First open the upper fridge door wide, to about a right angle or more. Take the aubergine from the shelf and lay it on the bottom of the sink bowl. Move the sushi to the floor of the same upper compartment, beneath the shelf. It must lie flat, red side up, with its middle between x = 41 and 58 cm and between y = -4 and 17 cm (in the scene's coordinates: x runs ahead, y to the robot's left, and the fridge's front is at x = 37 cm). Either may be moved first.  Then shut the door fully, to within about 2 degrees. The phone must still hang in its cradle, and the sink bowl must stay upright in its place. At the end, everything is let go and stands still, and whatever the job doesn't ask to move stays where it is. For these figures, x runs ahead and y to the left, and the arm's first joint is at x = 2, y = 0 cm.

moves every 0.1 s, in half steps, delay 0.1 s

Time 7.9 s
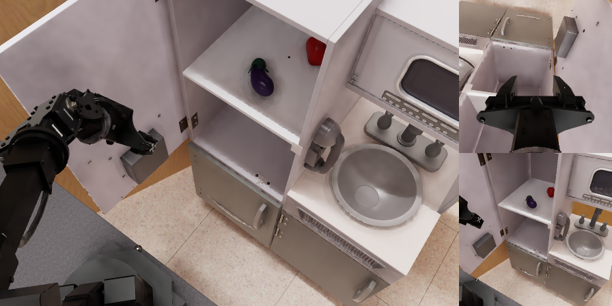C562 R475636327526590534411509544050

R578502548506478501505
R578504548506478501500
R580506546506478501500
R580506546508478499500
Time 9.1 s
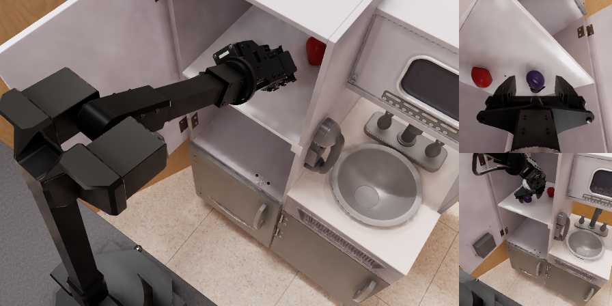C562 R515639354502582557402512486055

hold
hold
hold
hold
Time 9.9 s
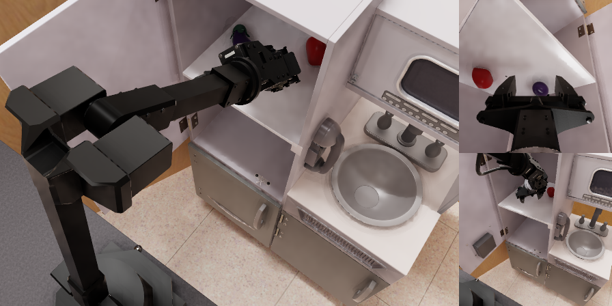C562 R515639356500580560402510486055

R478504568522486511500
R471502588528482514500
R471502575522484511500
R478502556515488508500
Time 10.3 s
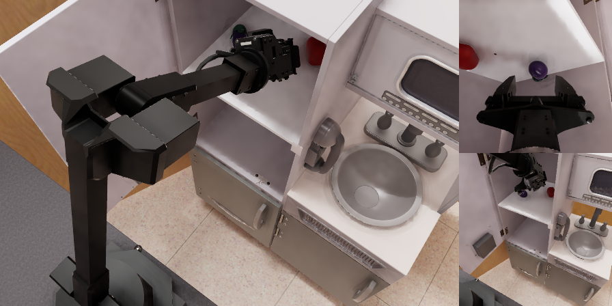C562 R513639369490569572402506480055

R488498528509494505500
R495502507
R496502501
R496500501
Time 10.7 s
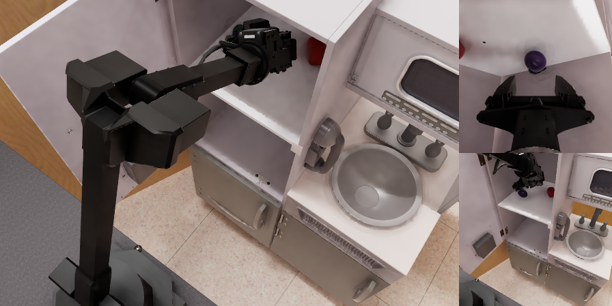C562 R511638374485565575403505476055

hold
R496502501
R496500503
R498520512494496499500
R499540522486492498500
R498548523488494500500
R495544521494498501500
R498532512
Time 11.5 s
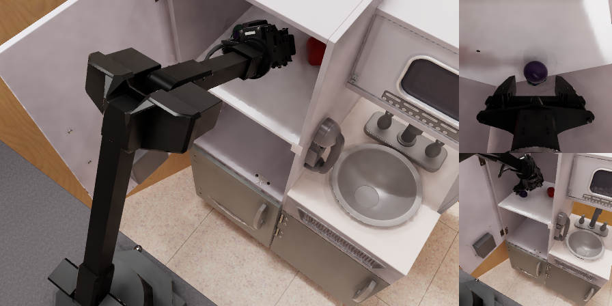C562 R510645378482569570404504472055

R500522510
R503510506500502500460
R505504503500502498460
R504500501500502498460
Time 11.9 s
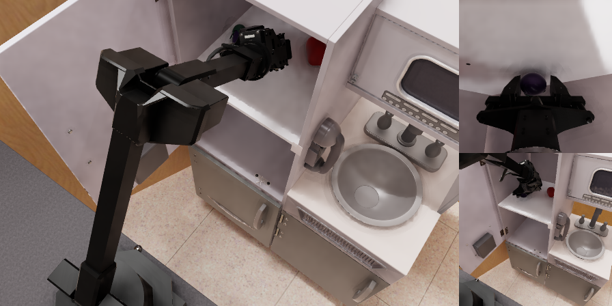C562 R509649379480570569404501471037

R504498501502502498468
R504500501502502498469
R504500501500502498469
hold
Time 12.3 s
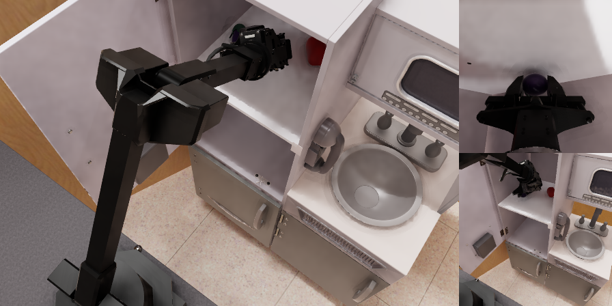C562 R509649379480570569404502471032

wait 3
R502484498
R501470494502500500490
R501466484504500499490
R502466475504502499490
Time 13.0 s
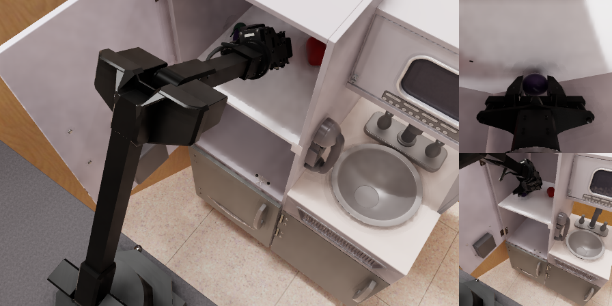C562 R510647379482569570404503472032

R501480482
R500492490
R499498494
R499498494
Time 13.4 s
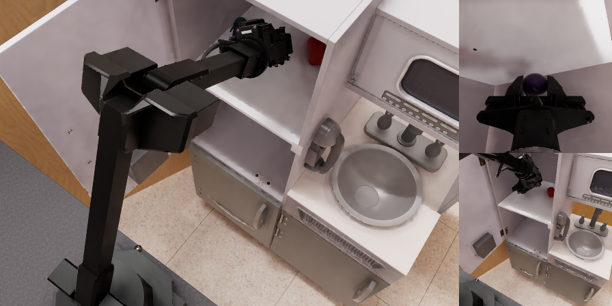C562 R509644377483569571404504472032

R499498494
R499498494
R501498496
hold
hold
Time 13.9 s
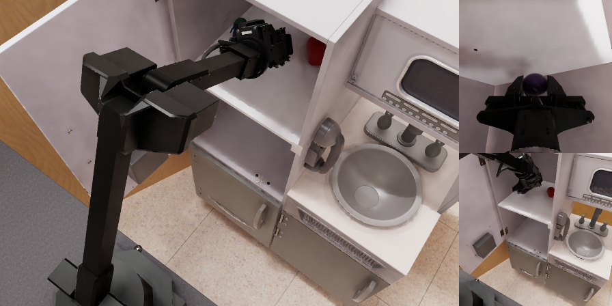C562 R510644377483569570404504472032

hold
R500498476498504502490
R498498452494510503490
R501494417490518502490
R501494391488524502490
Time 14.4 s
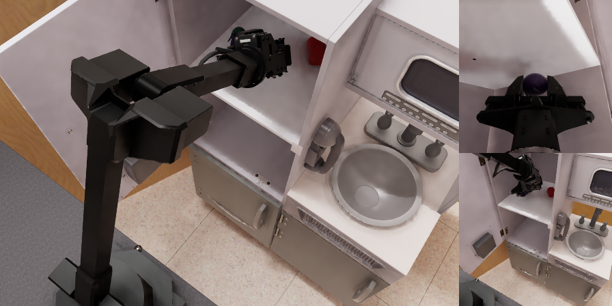C562 R508644369483571569403500475032

R509494377486528502490
R510494373486528502490
R520498371486530502490
R528504372486532502490
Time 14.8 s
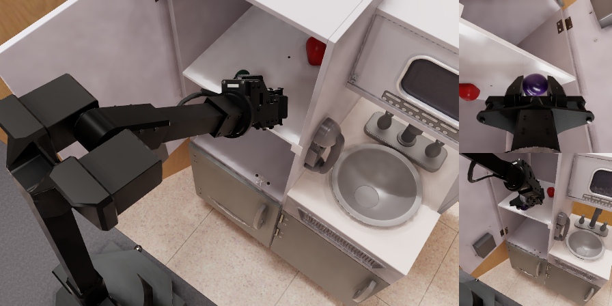C562 R509642345492576564400496492032

R543514378486532502490
R554522382486532502490
R569536400484534502490
R582546414484534502490
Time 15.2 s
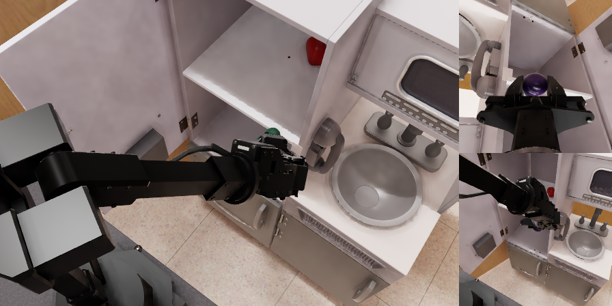C562 R519645321505582557401495516032

R596560444484532502490
R614570466486534500490
R612574492488534500490
R611576509490532500490
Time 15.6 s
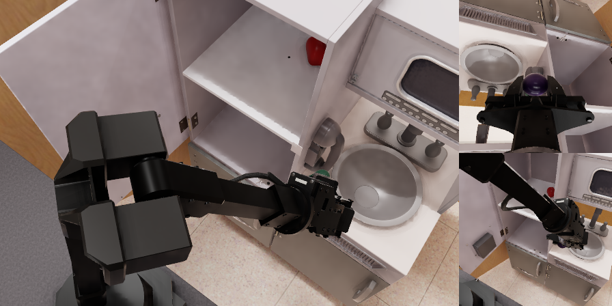C562 R538656311516587547408497538032

R604580528491528497490
R599582537493526497490
R585590551495522495490
R576596559495524493490
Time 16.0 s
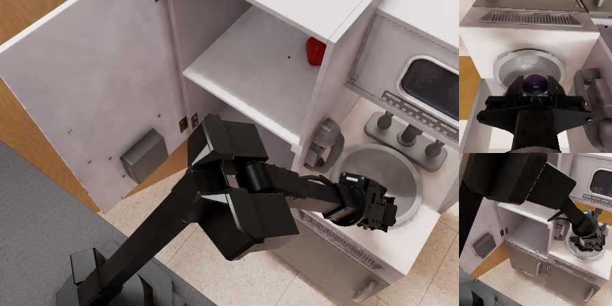C562 R560671315528588538419500559032

R547602555495518497490
R525604553497512496490
R512584535497506496490
R508562523
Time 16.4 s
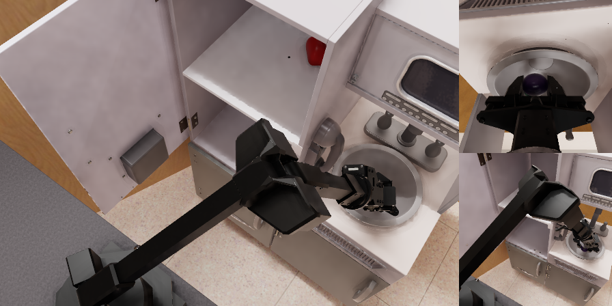C562 R569692326534589532428503569032

R510540515
R510532511
R506524509
R503520508
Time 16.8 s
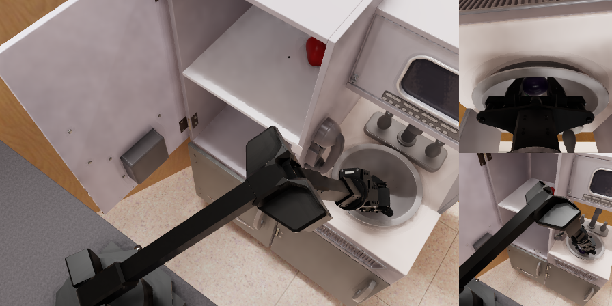C562 R570697327535588531428504569032

R503512506500500498516
R501506506500500498516
R501504506498500498513
R503504504
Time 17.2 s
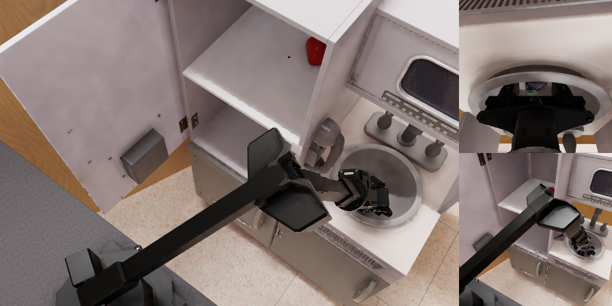C562 R571698327535589531428504569047

R501504506
R501504506
R501504504
hold
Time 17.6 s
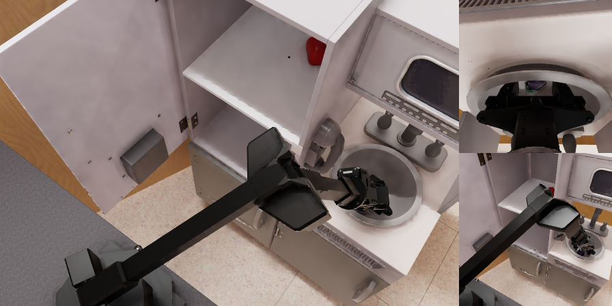C562 R571698328535589531428504569047

hold
hold
hold
hold
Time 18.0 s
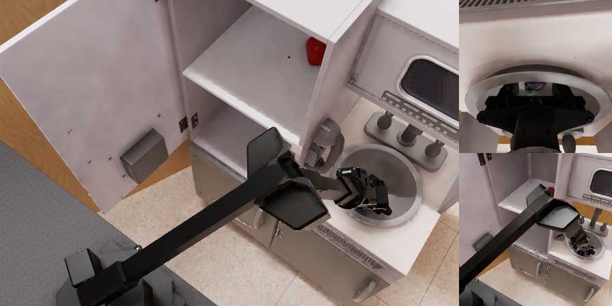C562 R571699328535589531428505569047

R497484496
R491470491
R485454484
R491432481
R480414465502496498500
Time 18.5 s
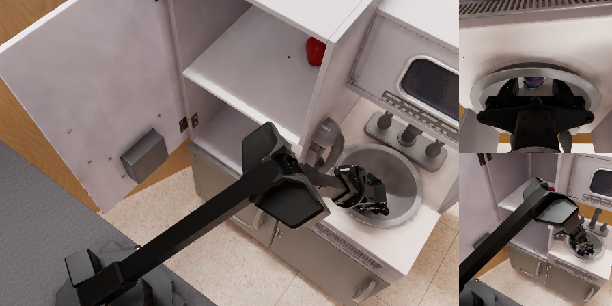C562 R568694327534589530428505569047

R468406448502492500500
R448408441500494502500
R426414445500494502500
R404424471500490500500
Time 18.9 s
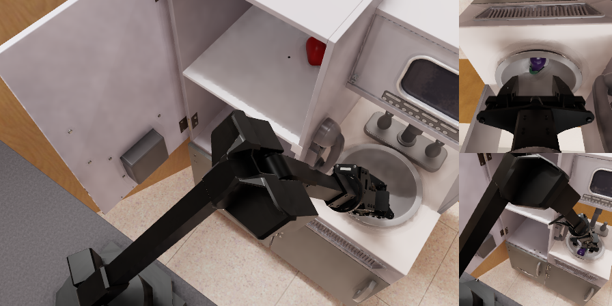C562 R561676317534588532424506565047

R397430488502490498500
R393436513504490497500
R391438527505490495500
R393440543509488493500
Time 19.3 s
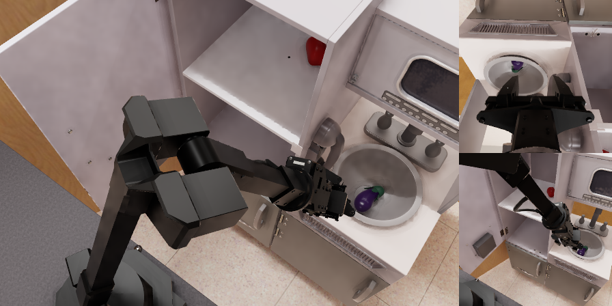C562 R540663316532588535420505560047

R399444552511488490500
R411448567515488490506
R423448577519488489506
R453454586518486487505
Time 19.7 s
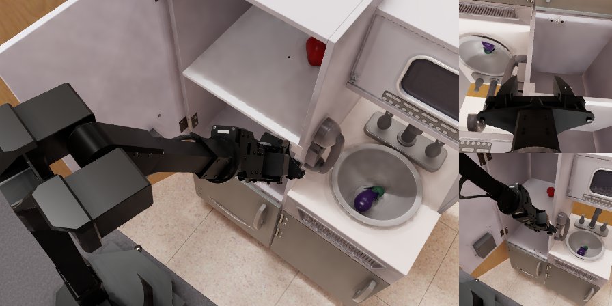C562 R522653328536582545416507554051

R476458593518486487500
R514464603516488487500
R540470609514488486500
R559484602512490488500
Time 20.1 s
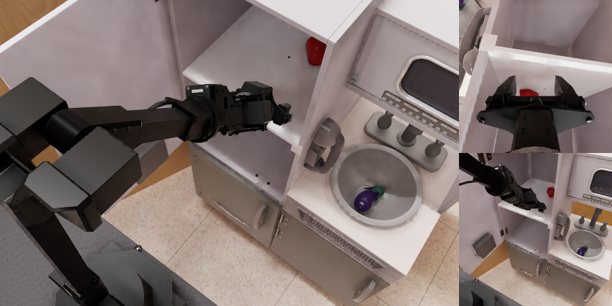C562 R520644348539572558413509548054

R566488597510490488500
R571492588508490489500
R568496582508488489500
R552498561507492493500
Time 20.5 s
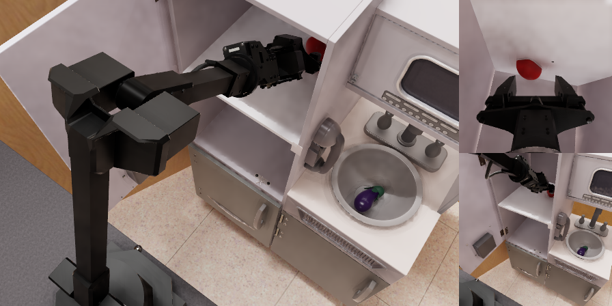C562 R534640369542562567411515542054

R540502538504496497500
R521502517
R509502503
R501504496
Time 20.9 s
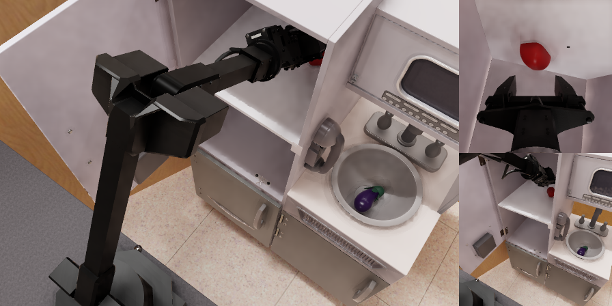C562 R540639376542558570410517540054

R501504496
R501504496
R502502498
R502502498
hold
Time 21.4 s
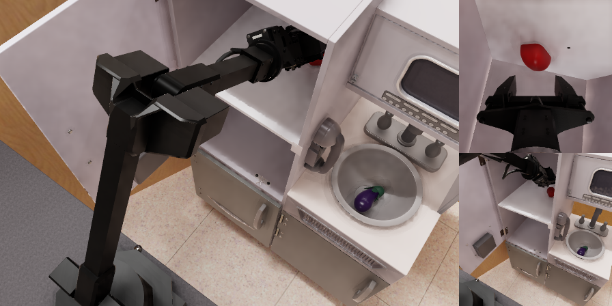C562 R540639376541559569410517540054

hold
hold
R507516509495492507500
R515534518490486516500
R519542517494490511500
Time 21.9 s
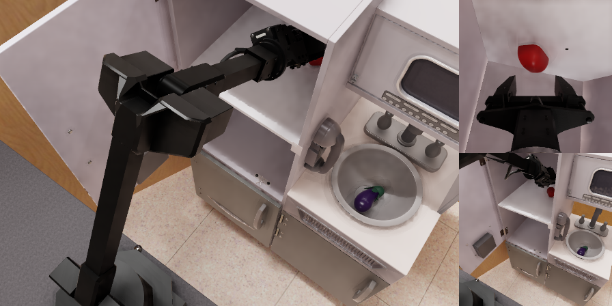C562 R540641378535562570407514535054

R516538514497496505500
R508530511
R503520508
R501508504500500500460
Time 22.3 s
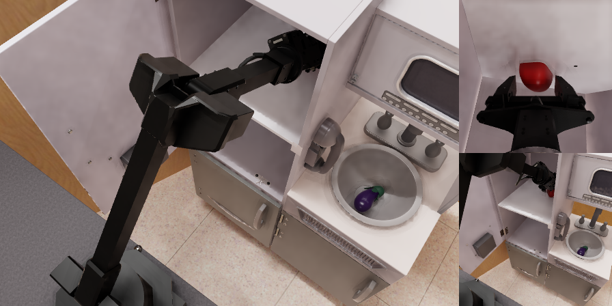C562 R543648380531566569406511532054

R501502504502500500460
R501496504502500498461
R500500502500500498468
R498498502500500500468
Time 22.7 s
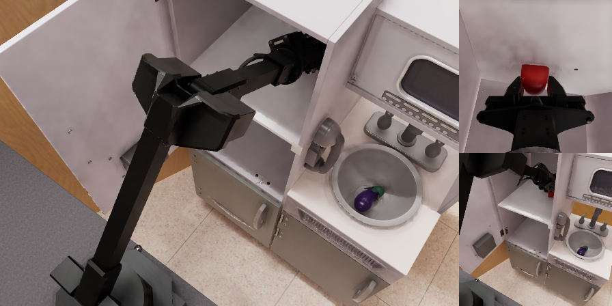C562 R543649380531566569406510532033

R498500502500500500468
hold
hold
hold
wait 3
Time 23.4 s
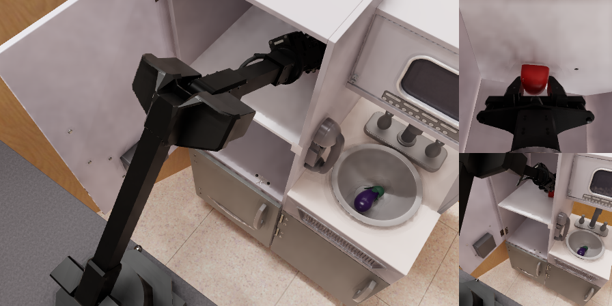C562 R544649380531566569406510532033

R498484498502500498490
R495470495503502495490
R490468487507506493490
R487464484509508491490
R490478487505504495490
R491490497
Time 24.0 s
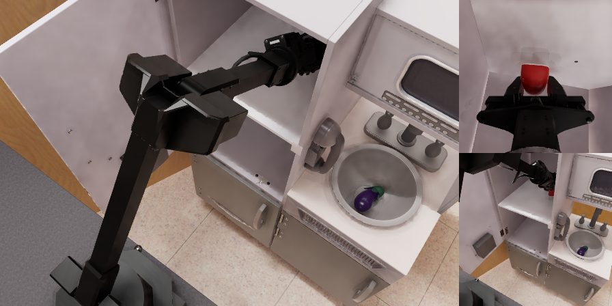C562 R543644377536562570408512537033

R496494499
R496496499
R496494501
R498494500
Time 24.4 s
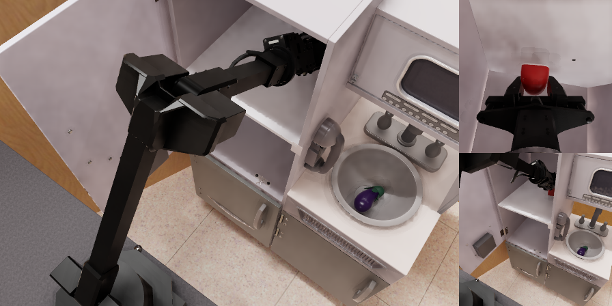C562 R543645377536562570408512537033

R498496500
hold
hold
hold
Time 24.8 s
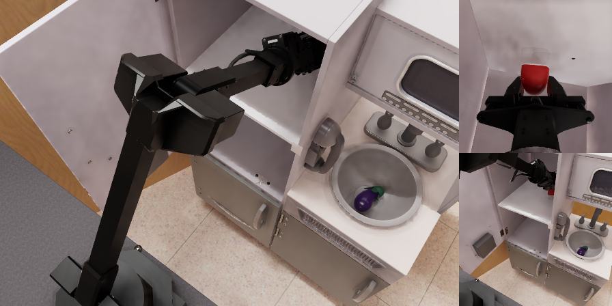C562 R542644377536561570408513537033

R483498484496502501490
R465496471494504501490
R441492449492504501490
R427490433490506502490
R417492420490506502490
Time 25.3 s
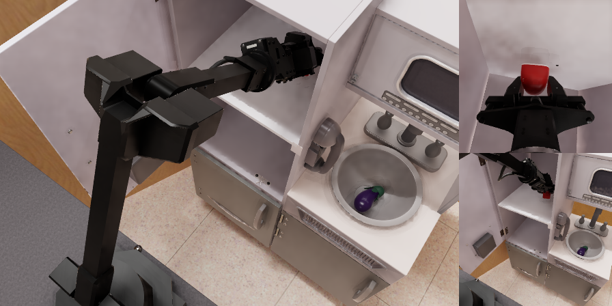C562 R534644369538565566409514539033

R412490419494504499490
R414498416496504501490
R414504416496504503490
R423518421
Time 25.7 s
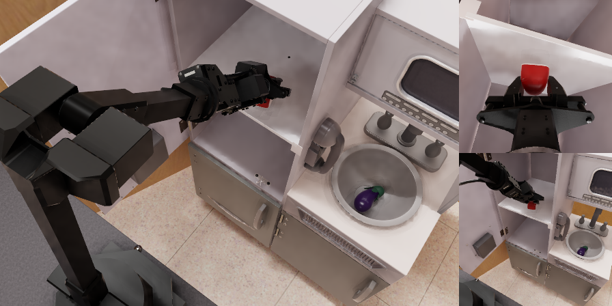C562 R514643350541569560411516543033

R428530428500500502490
R446550452499498504490
R463562471497500505490
R488584498
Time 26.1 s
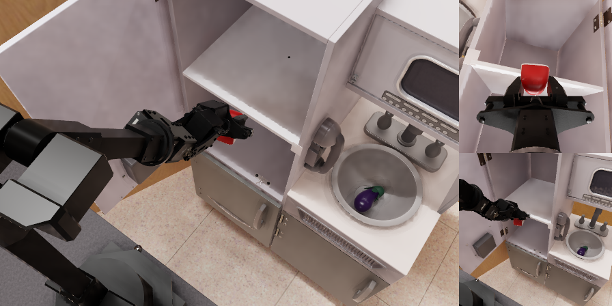C562 R505648340542567561411515544033

R500610512495500505490
R517616532497500505490
R528612548501498504490
R537612553
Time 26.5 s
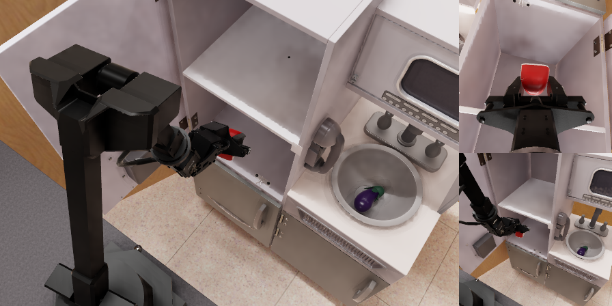C562 R505668344541568561411515543033

R541610554503500504490
R547608555505502503490
R547608553505502503490
R537598543
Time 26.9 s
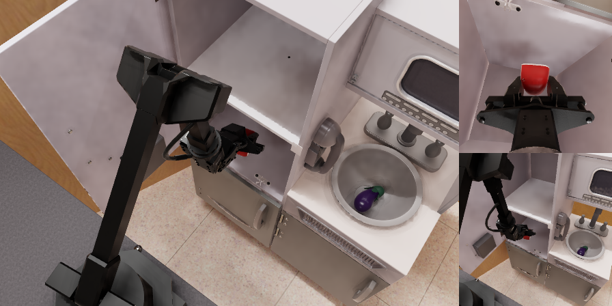C562 R513688357539566564410513542033

R532590533501500504490
R522570521
R513554508
R509542503
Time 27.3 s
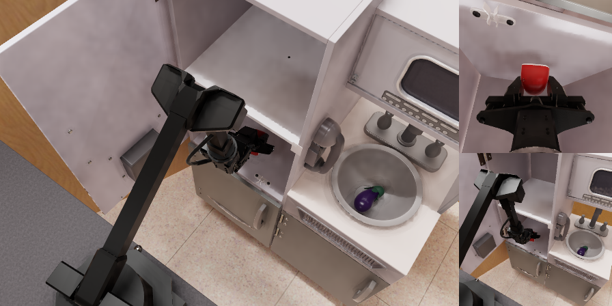C562 R519702364539564566410512542033

R507532503
R506526501
R506522499
R504516497498502502521
